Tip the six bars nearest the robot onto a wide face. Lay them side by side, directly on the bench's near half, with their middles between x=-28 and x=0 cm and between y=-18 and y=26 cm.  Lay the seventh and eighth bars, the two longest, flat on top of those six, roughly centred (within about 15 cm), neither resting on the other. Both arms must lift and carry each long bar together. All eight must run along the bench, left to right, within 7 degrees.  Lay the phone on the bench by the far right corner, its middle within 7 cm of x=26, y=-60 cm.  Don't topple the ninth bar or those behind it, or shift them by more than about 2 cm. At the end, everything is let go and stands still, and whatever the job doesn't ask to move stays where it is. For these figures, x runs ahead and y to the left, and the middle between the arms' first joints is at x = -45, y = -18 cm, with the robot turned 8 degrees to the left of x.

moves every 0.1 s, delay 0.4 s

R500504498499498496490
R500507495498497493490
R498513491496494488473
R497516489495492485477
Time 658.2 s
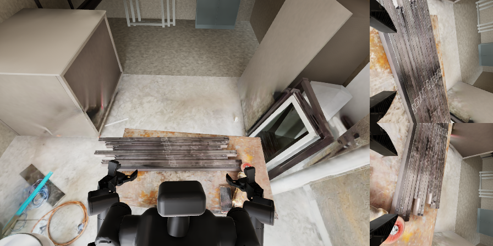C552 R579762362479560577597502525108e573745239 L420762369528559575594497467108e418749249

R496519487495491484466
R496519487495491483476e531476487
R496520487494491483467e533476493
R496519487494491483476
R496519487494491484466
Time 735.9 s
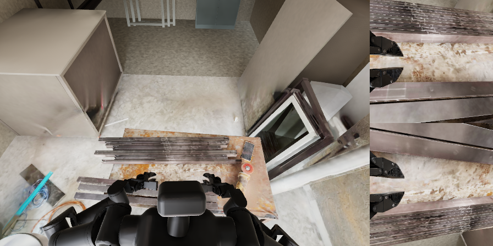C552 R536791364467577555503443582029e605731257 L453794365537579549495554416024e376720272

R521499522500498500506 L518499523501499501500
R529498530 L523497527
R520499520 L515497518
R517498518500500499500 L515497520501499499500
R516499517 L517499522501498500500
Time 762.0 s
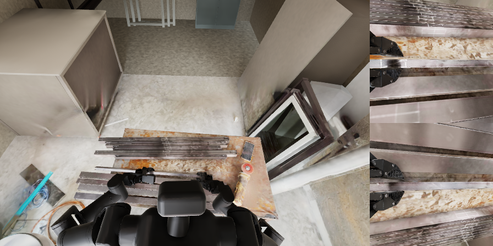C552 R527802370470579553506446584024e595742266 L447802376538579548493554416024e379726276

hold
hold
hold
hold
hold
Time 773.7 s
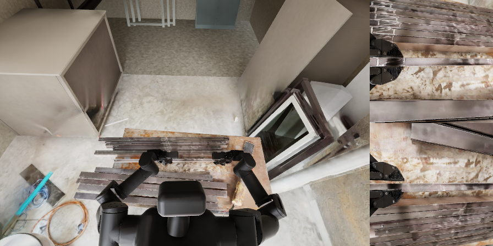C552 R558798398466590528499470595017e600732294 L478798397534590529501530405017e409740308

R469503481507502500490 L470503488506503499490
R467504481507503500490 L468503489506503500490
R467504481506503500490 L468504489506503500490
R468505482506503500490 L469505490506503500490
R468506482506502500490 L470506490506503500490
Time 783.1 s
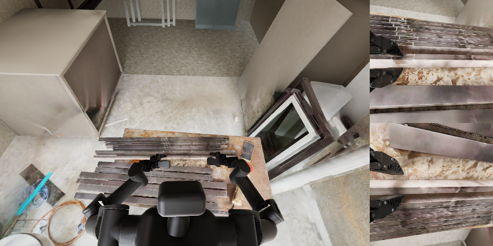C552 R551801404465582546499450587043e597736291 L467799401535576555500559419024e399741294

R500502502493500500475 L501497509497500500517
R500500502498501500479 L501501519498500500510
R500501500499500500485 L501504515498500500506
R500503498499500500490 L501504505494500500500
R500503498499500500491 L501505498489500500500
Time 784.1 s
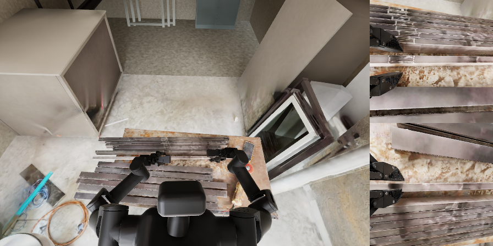C552 R551802404466590527499470596017e594734301 L466802403534584542500545411043e403740302

R501503498 L501499503499500500479
R501503498 L501500500500501500486
R501502498 L501501498499501500491
R501502498 L501501498499501500491
R501503498 L501501498499501500491
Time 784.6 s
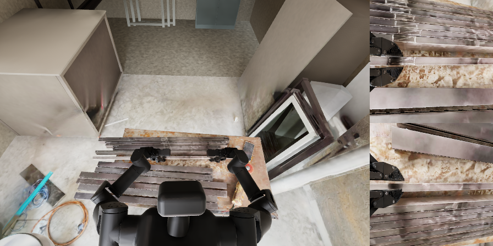C552 R551802404465590527499471596017e594734302 L466802403534590528501529404019e406738310

R501502498 L501500498
R501501497 L501499497
R501498497 L501496497
R501495497 L502493497
R502491497 L502490496
R502488497 L502487496
R501492498 L502490498
R502495500 L502494500
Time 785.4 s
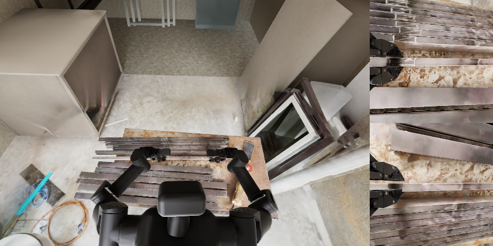C552 R551802403465590526499472596017e594733301 L466802403534590527500528404017e406737310

R502497501 L502497500
R501498502 L502497501
R501498502 L502497501
R501498502 L502497501
R502498502 L502497501
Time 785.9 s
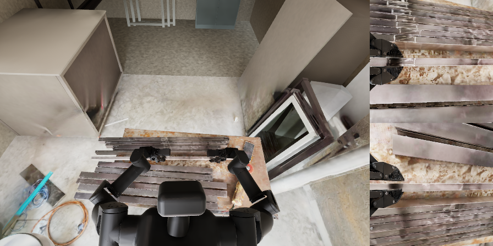C552 R551799402465590526499472596017e595733300 L466799401534590527500528404017e405737309

R502498502 L502497501
R501498501 L502497501
R501498501 L502497501
R501498501 L502497501
R502498501 L502498500
R502498501 L502499500
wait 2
R497492497502500500490 L497492496502500500490
R493485492504500500490 L493485491504500500490
R485480481507500500490 L486480480506500500490
R481479471508501500490 L481479472507500499490
R480488465506501500490 L481489468506501499490
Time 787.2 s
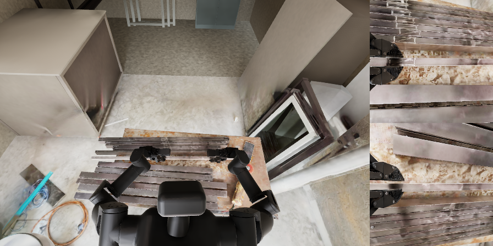C552 R551799402465590526499472596017e595733300 L466799402534590527500528404017e405737309

R483496464504501500490 L483499467504501500490
R484501465503501500490 L484503468503501500490
R484501466503501500490 L484503469503501500490
R484502465503501500490 L484504469502501500490
R484503466502501500490 L485505470502501500490
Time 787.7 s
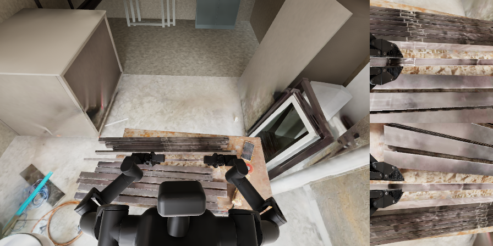C552 R543789391466586537500460592017e600735287 L459789391535586537499540408017e392734296

R484504466502501500490 L484505469502501500490
R483504464503501501490 L483505468502501501490
R484504465502501501490 L484505469502501501490
R484504464502501500490 L484506468502501500490
R482503464503501500490 L483506468502501500490
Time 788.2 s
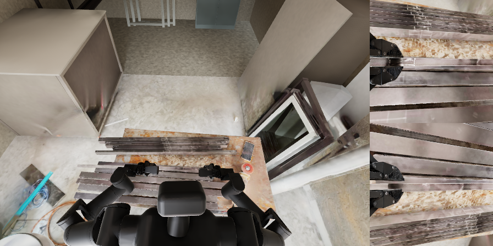C552 R536789375468584543502455589017e602736273 L452789377536584541498545411017e381727280

R483504464 L483506468502501501490
R483505464502501501490 L483506468502501501490e489471474
R482504464502501501490 L482506468502501501490e493474470
R484505468501501501490 L484507472501501501490
R488508477 L488510480
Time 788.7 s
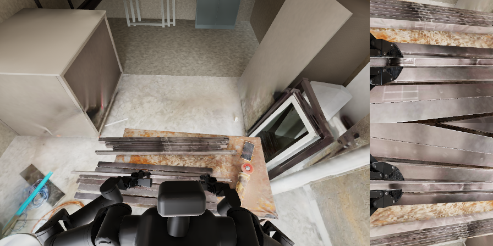C552 R530790360469581549504449586017e601736261 L445790364537581545496550414017e373715269

R491512483501500501490 L490514485501500500490
R493514490 L493517491
R496516494 L495520495
R498511498 L497514499
R498506499 L497508500
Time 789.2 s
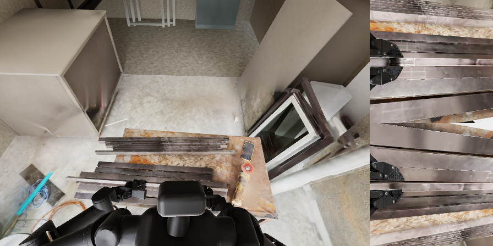C552 R524793346470579554506446584017e600735250 L439792351538579548494554416017e370705257

R498503499499500500514 L497504500499500501514
R498502498499500500507 L497503499499500501507
R499500496 L497501498
R500498496 L495501496
R503489487 L490492487
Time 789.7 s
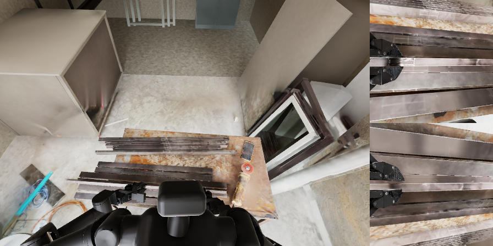C552 R523797344470579554506445583018e599735248 L438797350539579548494554416018e370705256

R506480479 L485484479
R504486484 L488491483
R501496493 L492501492
L495504498
L495504499
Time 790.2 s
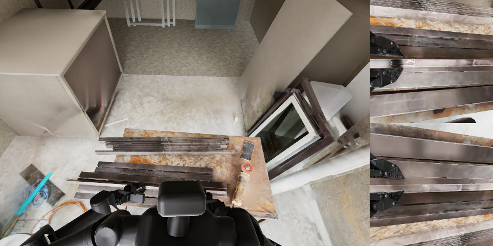C552 R524795340470579554506445583024e600733247 L437793347539578548493555417024e370703254

L495504498
L495504498
L496504498
L496504499
L496504499
L495505499
L495505498
L496505498
L496504498
L496504498
L496504499
L496504499
R505499513 L502503512
R511497526 L508503526500498501500
R512495528501499500500 L508502526
R512495529 L509502526
R514497532501499499500 L510502530500498501500
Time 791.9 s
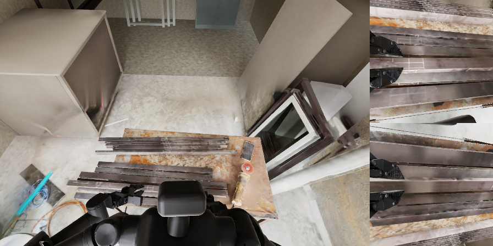C552 R524793338469579553506446584024e602730245 L436792345539579548494554416024e371701250

R516496537502499499500 L511500535
R511497525 L507501523
R512497525502499499506 L507501525
R512499528501499500506 L508504529500498501500
R517498536501499499505 L512502536501497501500
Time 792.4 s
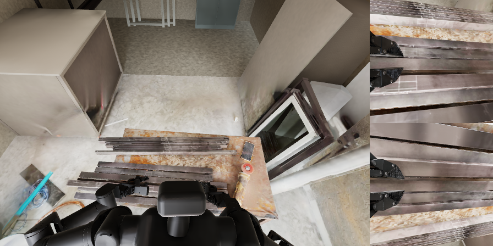C552 R529792350468579552505446584024e604731252 L442791357538579549495554416024e369706264

R511498525 L507502524
R511497526 L507503523
R511499529501499500500 L508505528500498501500
R515497536 L512504534
R511498524 L506503523
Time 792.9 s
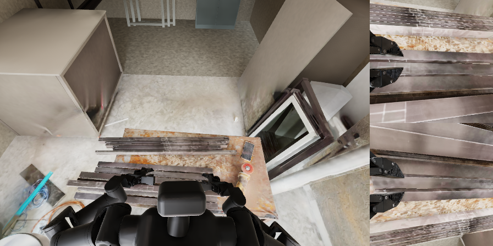C552 R535791363467579552503446584029e605732260 L448791371537579550496555417024e375720272

R510498524501500499507 L506503523500498501500
R511500529501499500507 L509505528
R514498535501499500506 L513504534500498500500
R511498524 L506503523
R510497525501499500505 L507504522500498501500
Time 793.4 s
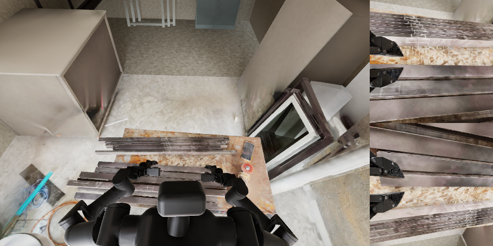C552 R540790377467578553503444583030e605733267 L454791384537578551497556417024e383730281

R510499527 L508506526
R513498530 L510504528500498500500
R508499524 L506504523
R506499519501499500500 L505505517
R505500515 L503505514500498501500
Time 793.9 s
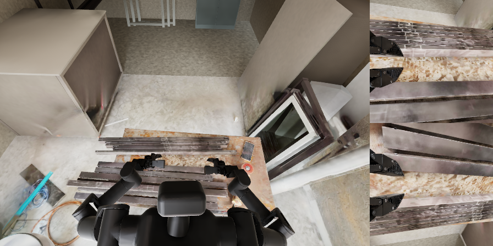C552 R546790390466578553501444583038e604734276 L461791398536577552498556417024e392736292

R505500513 L502505512
R503500510 L500506510
R502500508 L499505508
R501501506 L499505506
R500500506 L499505505
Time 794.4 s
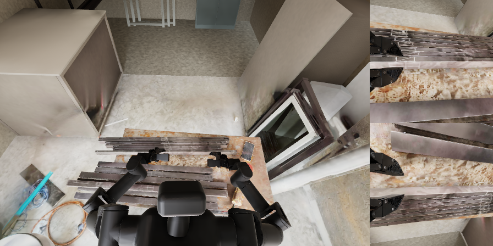C552 R550790401466577554500443582040e603734284 L466791408536577553500557418024e400738300

R500500505 L498505505
R501500505 L498505505
R501501505 L499506504
R500501503 L498506502
L497506500
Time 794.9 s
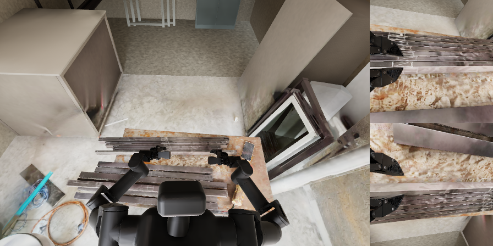C552 R552789405466577554500443582040e602733287 L467791412535576554500558418024e402739303

R498501499 L495506499
R498501499 L496506498
L496506499
L496506499
L496506499
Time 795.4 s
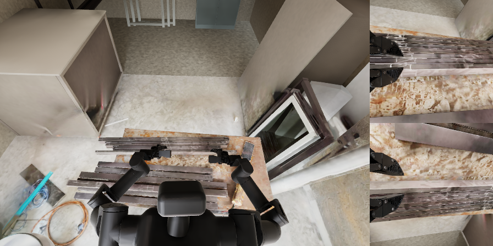C552 R552789406466577554500443582040e601733288 L468791414535576554500558418024e404739305

L496505499
L496505499
L496504499
L496504499
L496504499
L496504499
L496504499
L497504499
L498503499
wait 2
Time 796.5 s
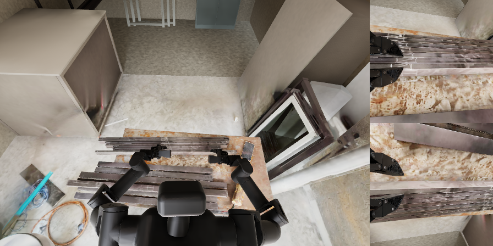C552 R552789406466577554500443582040e601733288 L468791414535577554500557418024e403739305

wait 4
R500507504 L500508499
R500513508 L500516498
R501516508 L502519497
R501515508 L502516498
R501509504 L502512497
R500502502 L502510495
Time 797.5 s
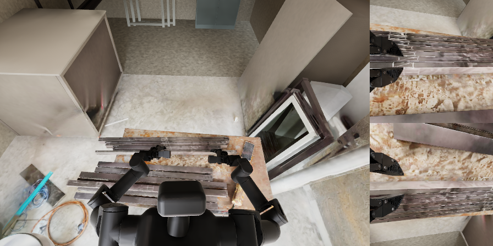C552 R552791407465577554500443582040e601734289 L467794414534577554500557418024e404739304

L502508494
L502509492
L502509488
L502509484
L500509483
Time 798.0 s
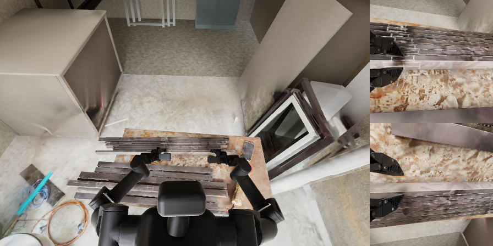C552 R552796409465577554500443582040e598735291 L467799413534576555500558419024e404740303

L499509485
L499509486
L499508489
L499508489
L499508488
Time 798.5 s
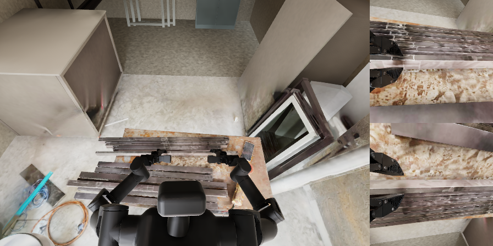C552 R552796409465577554500443582040e598735291 L468799410535576556500559419024e404741301

L499508487
L499508490
L499508492
L499508493
L499508494
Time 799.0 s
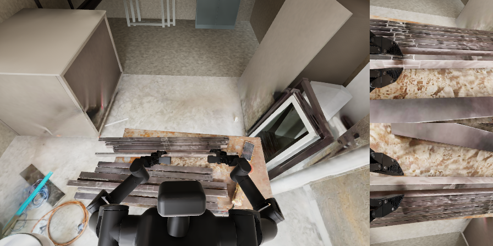C552 R552796409466577554500443582040e598735291 L468799408535576556500559419024e403741299

L499508494
L499508494
L499508494
L499508494
L499508494
L499508494
L499508494
L499508494
L499508494
R500509502498499500505 L499508493
R500517503496499500505 L499508492
R500515500492500500500 L499508491
R499508497489500500500 L499508491
R500502498487500500489 L499508492
R500500499486500500489 L499508493
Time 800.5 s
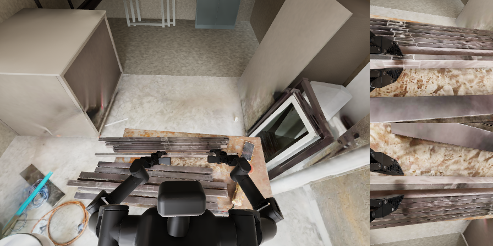C552 R552798410465578552500444583043e598735293 L468799407535576555500559419025e402741298

R500500502487500500483 L499500494497500501515
R500501503489500501488 L500493495497500501515
R500500503494500501474 L501497508497500500517
R499499503499500500479 L502501519498500499510
R499501500500500500485 L501503516498500500506
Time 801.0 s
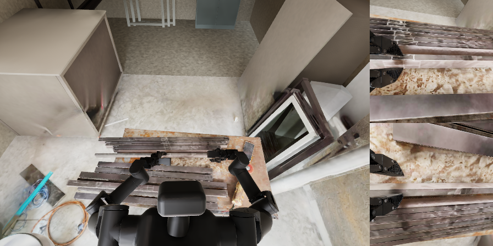C552 R552802408466588534499464593035e594734301 L467799406534576555500558419026e402741298

R499502498499500500489 L502503505494500500500
R500502498499500500489 L502503498490500500500
R500502498500500500489 L501501498487500500489
R500502498 L501499499486500499489
R500502498 L501498503488500499483
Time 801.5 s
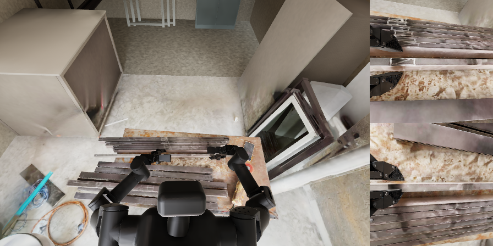C552 R552802409466590528499470596019e592732306 L467801409533580550500553415044e404740303

R500502498 L501499505489500500488
R500502498 L501499504494500500474
R500502498 L502499502499501500479
R500502498 L502500500500501500486
R500502499499500500491 L502500499499501500491
